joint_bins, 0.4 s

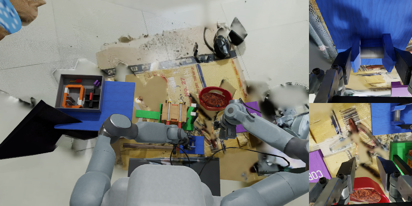R joints 23 28 -91 101 -38 36 -47, 381 -318 240, 0 0 -100, 4 100 0, 31. L joints 8 -90 91 -61 124 -20 -7, 325 -209 48, 0 -49 -87, 100 0 0, 50. Camera 71 31 1518, 33 1 -95, 6 -100 1

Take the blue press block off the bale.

128 132 129 126 142 122 122 180 128 128 128 128 128 128 128 161
